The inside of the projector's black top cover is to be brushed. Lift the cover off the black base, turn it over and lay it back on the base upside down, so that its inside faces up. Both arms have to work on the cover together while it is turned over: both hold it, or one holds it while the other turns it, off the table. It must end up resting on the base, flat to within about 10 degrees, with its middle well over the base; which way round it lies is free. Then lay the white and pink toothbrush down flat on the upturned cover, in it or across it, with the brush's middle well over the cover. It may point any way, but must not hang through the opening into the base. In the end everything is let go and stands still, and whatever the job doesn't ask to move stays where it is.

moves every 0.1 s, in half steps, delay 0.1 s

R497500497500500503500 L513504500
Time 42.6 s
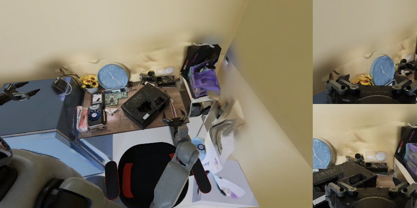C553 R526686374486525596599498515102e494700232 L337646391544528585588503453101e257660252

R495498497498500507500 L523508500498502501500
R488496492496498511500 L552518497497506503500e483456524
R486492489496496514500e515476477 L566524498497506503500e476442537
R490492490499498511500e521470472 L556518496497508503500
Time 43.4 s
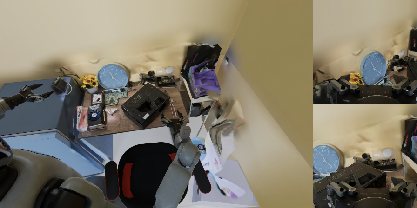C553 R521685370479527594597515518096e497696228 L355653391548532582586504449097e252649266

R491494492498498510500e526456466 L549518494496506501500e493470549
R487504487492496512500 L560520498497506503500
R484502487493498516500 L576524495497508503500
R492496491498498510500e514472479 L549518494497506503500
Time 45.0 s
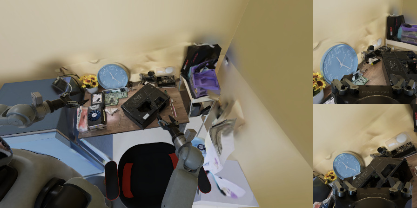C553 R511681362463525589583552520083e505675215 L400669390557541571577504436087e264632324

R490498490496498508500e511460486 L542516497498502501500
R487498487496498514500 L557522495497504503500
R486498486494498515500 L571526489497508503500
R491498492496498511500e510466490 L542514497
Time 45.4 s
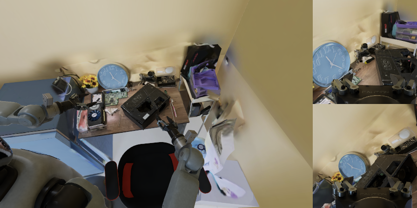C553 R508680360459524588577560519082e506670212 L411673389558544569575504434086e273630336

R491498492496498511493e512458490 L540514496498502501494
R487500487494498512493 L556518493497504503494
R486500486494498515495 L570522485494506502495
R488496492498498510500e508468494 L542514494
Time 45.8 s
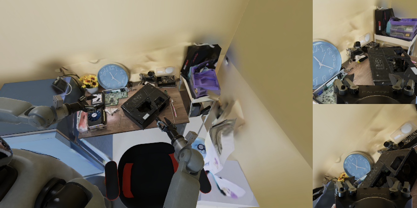C553 R506679357456522587571568519076e508665210 L422677386560546566572504431081e284630346

R491498492498498510500e511460494 L542514494498504501500
R486498489493496513500 L556518493498504501500
R486498486493496516500 L568522489497506503500
R491496492498498510500 L543514493
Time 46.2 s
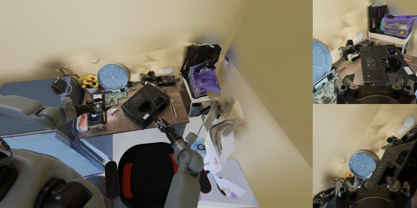C553 R503678355452520585563575518076e508660209 L433681384561548563570504429080e295631354

R491500492498498510493e506464495 L542514494498502501494
R487496487496498514493e508458494 L556520490497504503494
R485502484494496515495 L568522486497506503495
R488500492495498509500 L542512497
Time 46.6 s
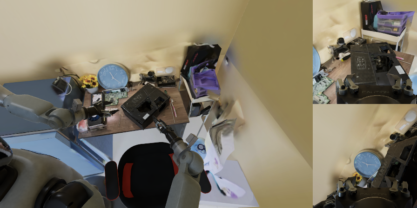C553 R501677354449518584557580517070e509655208 L442684382562550560568503427075e305632359

R489498493496498511500 L542514494498502501500
R486494489497496515500e506464498 L556520493496504501500
R483498485494496515500e506460498 L570522487496506501500
R491502492496500508500 L542514497
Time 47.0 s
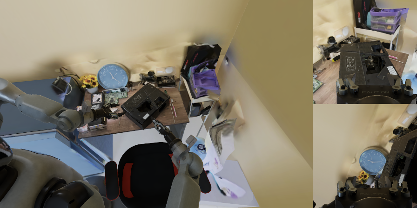C553 R498676351445514583547587516069e510650207 L455688379564552557565503424074e317634363

R488500492496498511493 L542514494498502501493
R486496489494496515493e504470499 L556520493497504503493
R484496487494496515495e506460501 L568524489497506503495
R490500490496498508500 L540514499
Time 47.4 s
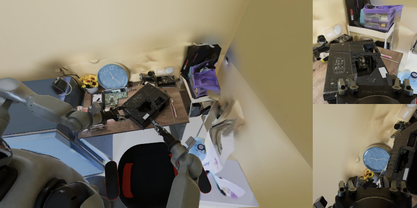C553 R496675349443512581538591514063e510645207 L466692377565554554563502422068e328636365

R487500490496498511500 L539518504498502501500
R486492489495498517500 L552526507
R484498487494496515500 L555528507498502501500
R488500492496498508500 L533518509
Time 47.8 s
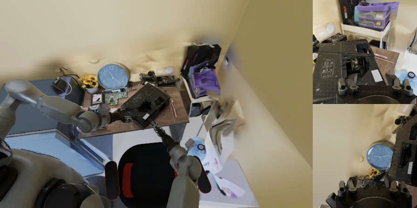C553 R493673347441508580529595511063e511640207 L475696377566555552561502421067e337639365

R489500493498498507494 L523514515500500503494
R489496493499498508494 L524516514500502503494e519522498
R489498493496498508495 L524518514e517524499
R491498495498498507500e502480506 L518514513
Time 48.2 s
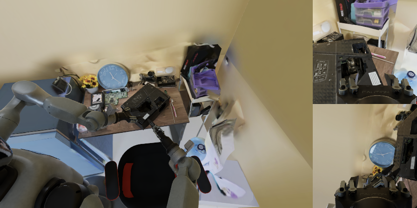C553 R492673345440506580523597510058e511637208 L481700379566556551560502420062e342641365

R492500496498498504500 L516508510
R495500497498498504500 L511508507
R495498497 L511508507
R495500497498500504500 L511508507
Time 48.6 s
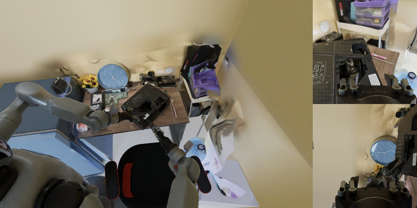C553 R491673344439505579520598509057e512634208 L484701381566556551560502420062e344643365

R496498498 L509510508
R495498497500498503500 L509510508
R496498498 L507506505
hold
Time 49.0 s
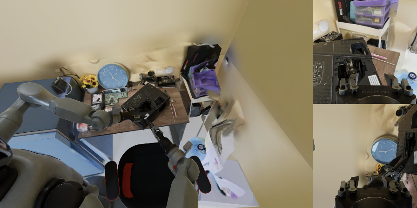C553 R490672344438504579517598509057e512633208 L486703382566556551560502420062e346644365

hold
hold
L503504503
L508508507
L516516513500498500500
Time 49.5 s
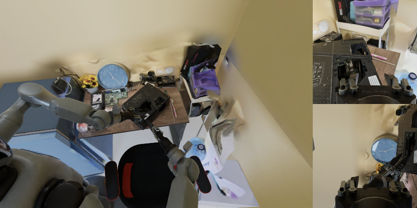C553 R490673344438504579517598509057e512633209 L486703382566556551560502420062e347644364

L521520519500496500500
L527524527
L531524532500494500500
L528526531500494500500
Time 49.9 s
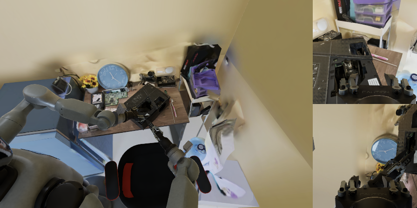C553 R490672344438504579517598509057e512633209 L491708386565556552561502421062e352647364

L529524526
L523520528
L522516524
L518514519
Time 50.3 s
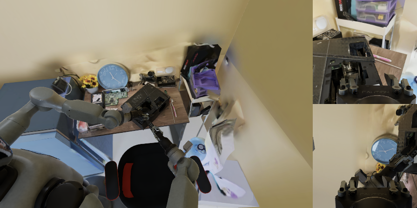C553 R490672344438504579517598509057e512633209 L497712391564556553563502422062e357650362

L514514514
L509508511
L506504508e498552488
L507498505500498500460e498538491
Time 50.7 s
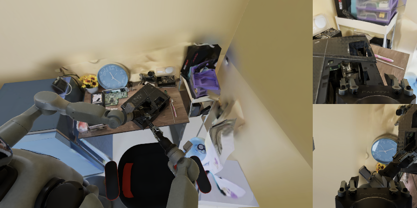C553 R490672344438504578517598509057e512633209 L500715393564556553563502422062e359657360

L500502503499496498460
L500496503499498498460e501488504
L498498504500500500461e502478506
L498498504501500502461
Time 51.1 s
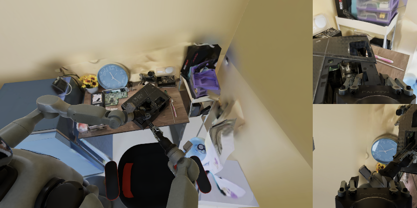C553 R490672344438504578517598509057e512633209 L500715393563556553563501423039e358662359

L498500504502500499461
L500490503e501476507
L498482504e503462510
L498462504
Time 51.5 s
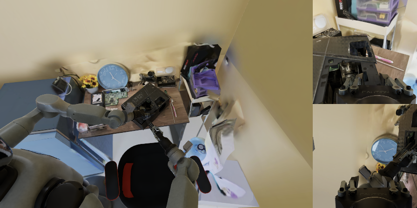C553 R490672344438504578517598509057e512633209 L500714393564556553563501423037e358660360

L498446501500500500465
L499430498500502500468e494444512
L499422496502504499468e493436513
L484434487504510499468
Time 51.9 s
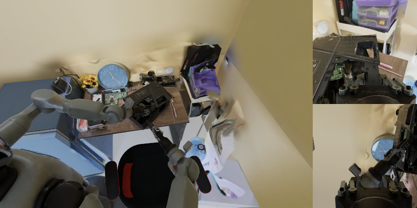C553 R490672344438504578517598509057e512633209 L499703394564556553563502422032e356652362

L468450477502516499490
L452466469502526499490
L443472464504532499490
L457488476504520499490
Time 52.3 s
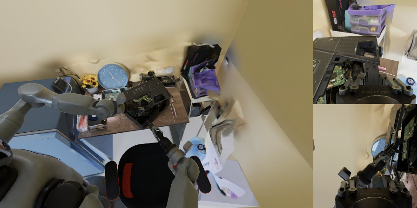C553 R490672344438504578517598509057e512633209 L492695389571555544551503414032e345645364

L460490473504520499490
L450488463503530497490
L453490484503520500490
L454490481503522500490
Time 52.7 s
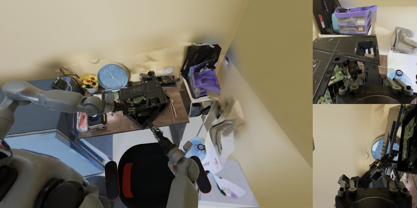C553 R490672344438504578517598509057e512633209 L482693384578553533536505407032e330641365

L447486466503532497490
L452490488503518497490
L455490482504520499490
L446486469504532499490
